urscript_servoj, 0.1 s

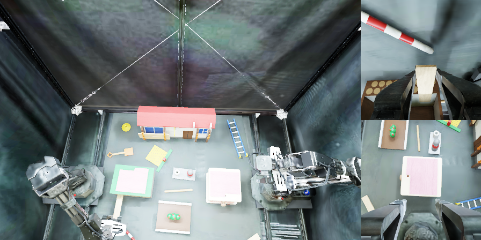R joints 0 -50 20 0 92 0, -4 -302 343, 1 46 -89, 100 1 1, 38. L joints -53 2 38 15 67 33, -147 280 49, 39 -2 -92, 8 100 1, 27. Camera -216 4 1238, 43 -1 -90, 2 -100 2
servoj([-0.0075, -0.8787, 0.3462, 0.0044, 1.6083, 0.0019]) # right
rq_move(106) # right
servoj([-0.9238, 0.0376, 0.6582, 0.2673, 1.1770, 0.5698]) # left
rq_move(146) # left

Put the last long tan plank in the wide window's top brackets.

rq_move(105) # right
servoj([-0.9593, 0.0694, 0.6040, 0.2572, 1.1953, 0.5465]) # left
rq_move(181) # left
